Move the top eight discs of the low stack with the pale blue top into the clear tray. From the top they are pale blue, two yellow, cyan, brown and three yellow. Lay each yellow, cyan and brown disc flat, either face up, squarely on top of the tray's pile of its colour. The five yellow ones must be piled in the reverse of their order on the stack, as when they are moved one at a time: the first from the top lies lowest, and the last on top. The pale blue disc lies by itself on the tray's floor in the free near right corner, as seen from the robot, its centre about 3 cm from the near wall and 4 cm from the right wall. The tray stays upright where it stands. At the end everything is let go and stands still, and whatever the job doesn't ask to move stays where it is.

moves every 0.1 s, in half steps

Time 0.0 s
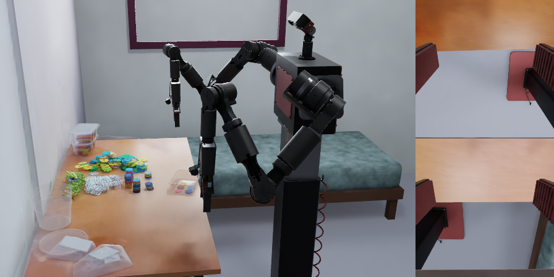C520 R462687797502600498489502599087e504654829 L497682578497600501490498600086e540656555

R500500500500500500460
R500500502500500500460
R500500502500500500462
R500500502502502500481
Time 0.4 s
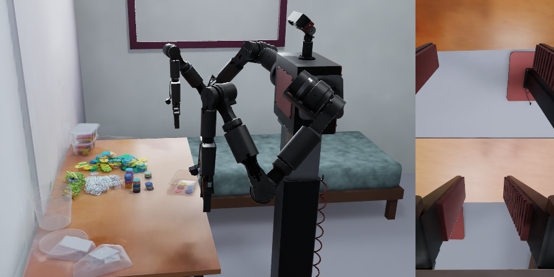C520 R462686797501600498489502599036e504654829 L497682578496600501490498600086e540656555

R498500500
R498502500
hold
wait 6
R499500494498500500500e498500498
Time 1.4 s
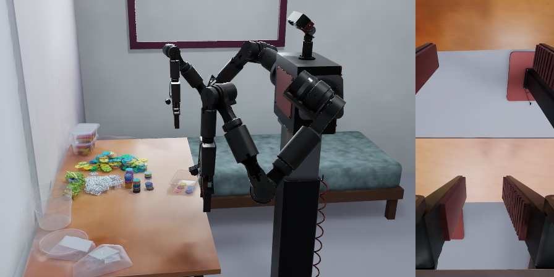C520 R462687797501600498489502599036e504654828 L497682578496600501490498600086e540656555

R491502471494498497500e493498487
R482506440490498495500e485494472
R475510411487500493500e478488460
R473510387485498490500e473484449
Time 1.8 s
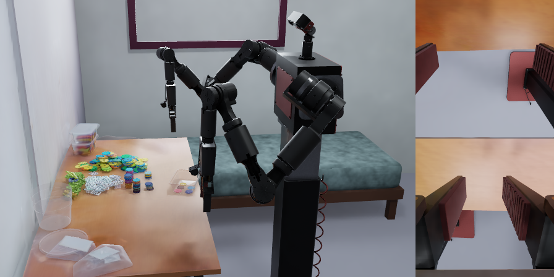C520 R457688784505599491490509599036e500652822 L497682578496600501490498600086e540656555

R473510365485498488500e466476436
R477510347487498489500e465468428
R482510335489498487500e464460420
R489510332493498487500e464452416
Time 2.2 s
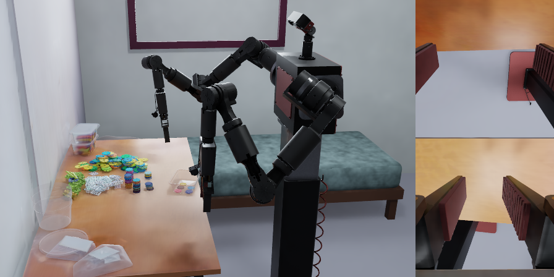C520 R453691752514598483492518598036e493645807 L497682578496600501490498600086e540656555

R494512339497502490500e468446416
R501514351503504492500e472440417
R499516369508506497500e476434419
R493516385512508501500e480428422
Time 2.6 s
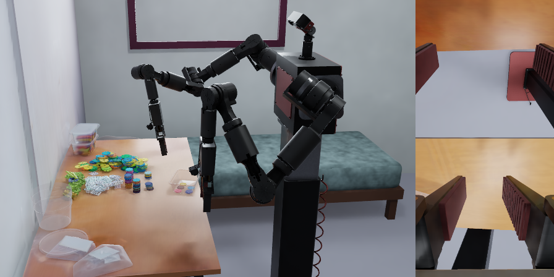C520 R452695723518597485498516599036e488633791 L497682578496600501490498600086e540656555

R487516408514510505500e485426428
R477514429515512510500e490426435
R465510452515514514500e496430441
R455502467515516516500e499434450
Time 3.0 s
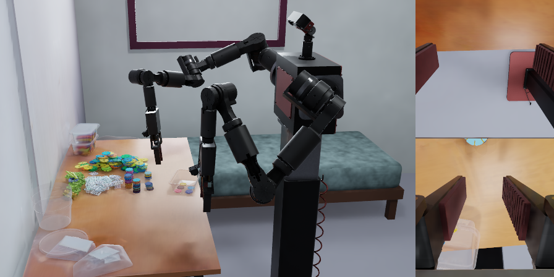C520 R446698709509599494508505600036e486619778 L497682578496600501490498600086e540656555

R454498481513514515500e502442458
R455492489511512515500e503452466
R462492496507510513500e502466478
R476494498503506508500e501480490
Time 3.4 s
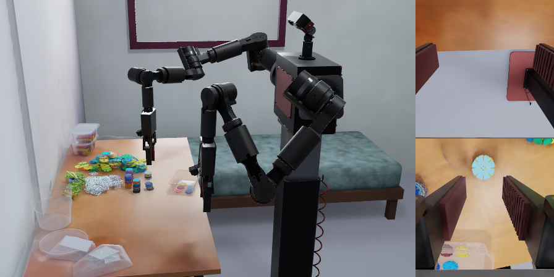C520 R438697707500600500516500599036e486610771 L497682578496600501490498600086e540656555

R492498501e500492496
hold
hold
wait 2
R496508500500496500500
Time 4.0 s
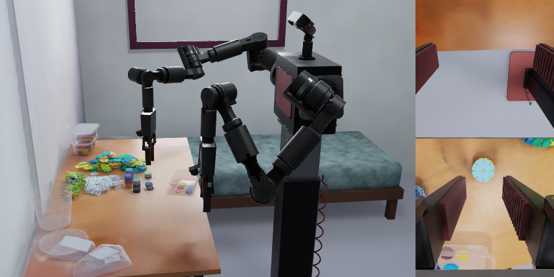C520 R437697707499600500516500599036e487609771 L497682578496600501490498600086e540656555

R492516499500492500500
R490518501500492500500
R496512500
R498512500500496500500
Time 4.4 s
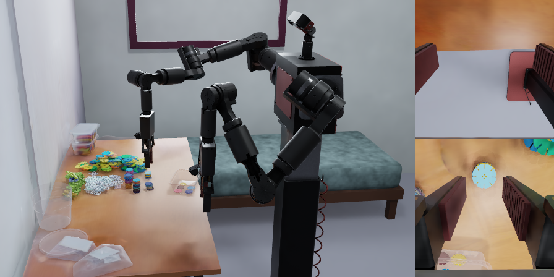C520 R436700707499600500511500599036e487610770 L497682578496600501490498600086e540656555

R498514500500494502500
R498516502500494502500
R498514500
R498512500500496500500
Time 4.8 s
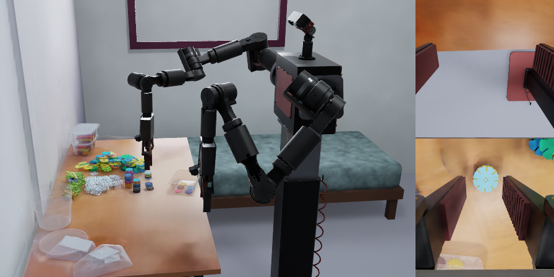C520 R436703707498600499507501600036e487611770 L497682578496600501490498600086e540656555

R498512502500494500500
R500512500
R500510500502496500500
R498508500
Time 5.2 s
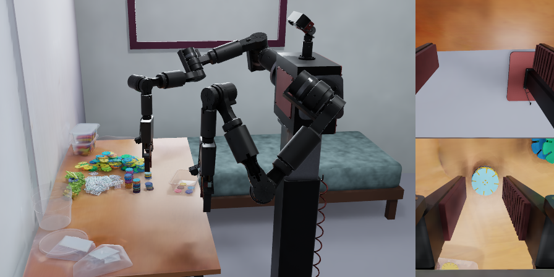C520 R435705707498600500504500600036e488611770 L497682578496600501490498600086e540656555

R498506500
R500504500
R500506500500498500500
R500506500
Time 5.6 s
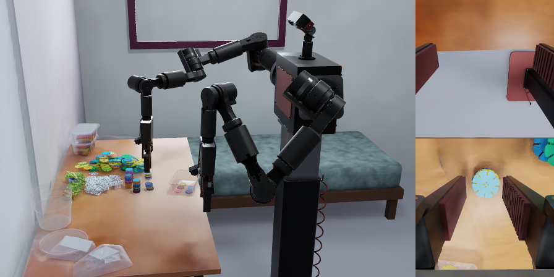C520 R435706707498600500503500600036e488611769 L497682578496600501490498600086e540656555

R500504500500498500500
R500506500
R500506500500498500500
R502506500
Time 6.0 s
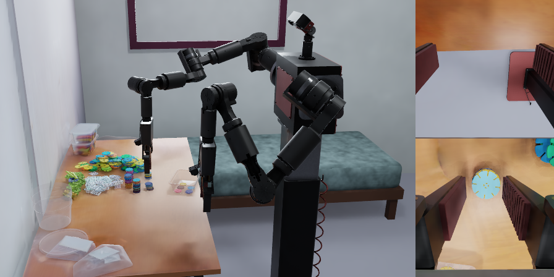C520 R435707707498600500502500600036e488612769 L497682578496600501490498600086e540656555

R500504500500498502500
R500506502
R500506500
R500506500500498500500
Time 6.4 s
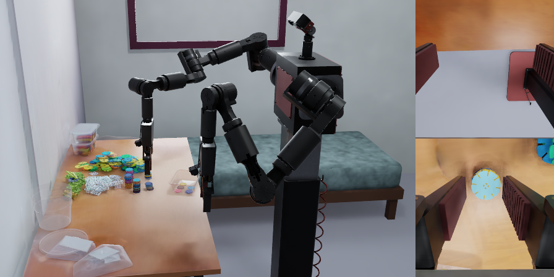C520 R435708707497600500501500600036e488613770 L497682578496600501490498600086e540656555

R500504500
R500504500
hold
hold
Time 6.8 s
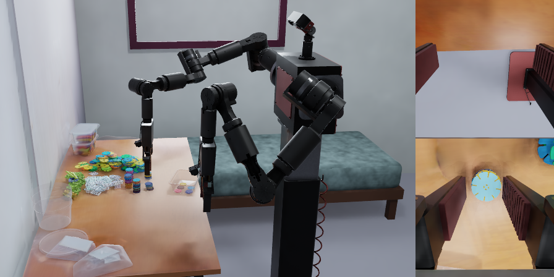C520 R435709707497600500500500600036e488613770 L497682578496600501490498600086e540656555

hold
hold
hold
R500502500
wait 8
R500500500500500500495
R500500502500500500495
R500500500500500500495
R500500500500500500495
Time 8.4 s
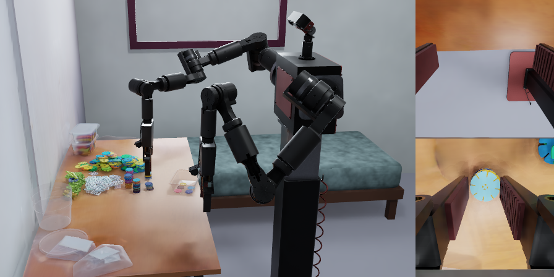C520 R435709707497600500500500600030e488613770 L497682578496600501490498600086e540656555

R500500500500500500495
R500500500500500500495
R500500500500500500495
R500500500500500500495
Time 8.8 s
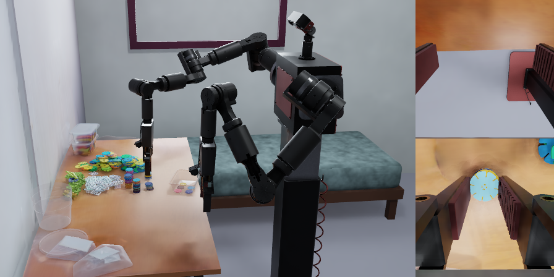C520 R435709707497600500500500600027e488613770 L497682578496600501490498600086e540656555

R500500500500500500495
R500500500500500500509
hold
hold
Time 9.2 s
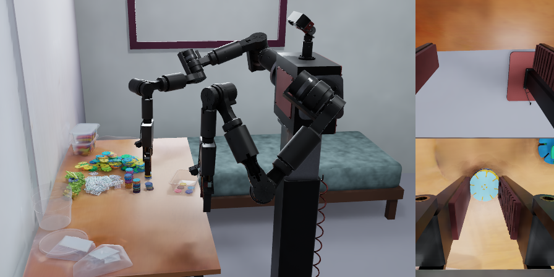C520 R435709707497600500500500600028e488613770 L497682578496600501490498600086e540656555

hold
R500490500
R500482500
R502476498
R502472498
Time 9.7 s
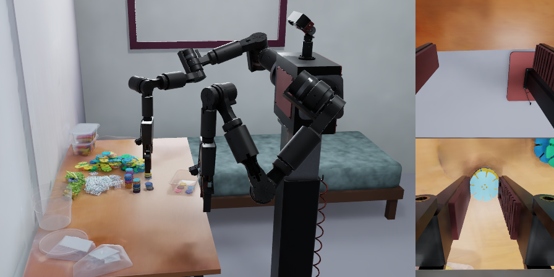C520 R435706707497600500500500600028e488612770 L497682578496600501490498600086e540656555

R502478498
R504480498
R508476499
R508478499
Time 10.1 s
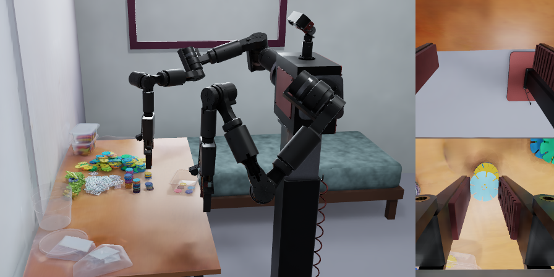C520 R437701707497600500500500600028e487611771 L497682578496600501490498600086e540656555

R504488498
R500498500
hold
hold
R509500495e500502500
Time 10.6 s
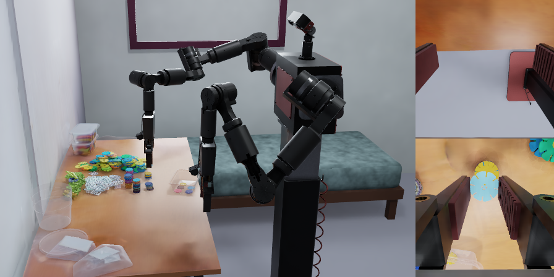C520 R437700707497600500500500600028e487611772 L497682578496600501490498600086e540656555

R534500481500504500500e502512498
R566500466500508498500e506524499
R595502457500508498500e511534495
R613502457500508500500e512540497
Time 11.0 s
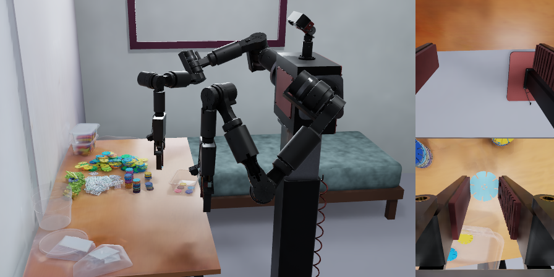C520 R452700700497600500508500600028e488616772 L497682578496600501490498600086e540656555

R622500462500508500500e514540497
R624500470500508500500e517540496
R613498479500508500500e515536495
R588496489500506500500e512528497
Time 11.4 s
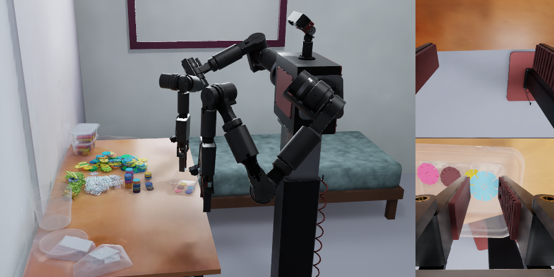C520 R474699695498600500516500599028e491623771 L497682578496600501490498600086e540656555

R553496493e508516499
R520500498e502508500
R506500499
hold
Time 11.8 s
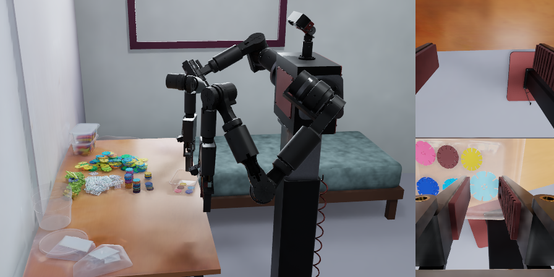C520 R480699694498600500516500599028e492625771 L497682578496600501490498600086e540656555

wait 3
R504510498
R510522499
R514526497
R514524497
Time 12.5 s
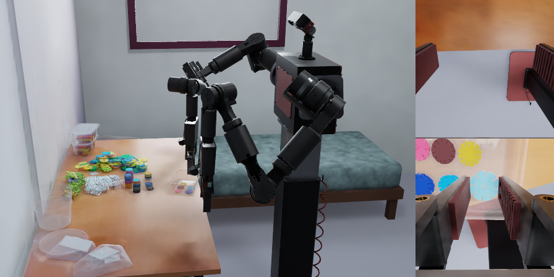C520 R482703694498600501517500599028e493627771 L497682578496600501490498600086e540656555

R510526499
R508528499
R506528499
R504522500
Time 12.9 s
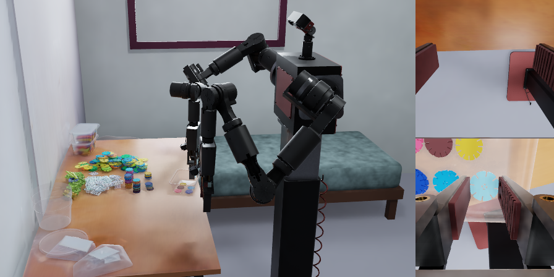C520 R484708693497600500516500599028e494630771 L497682578496600501490498600086e540656555

R502520500
R500522500
R500518500
R500514502
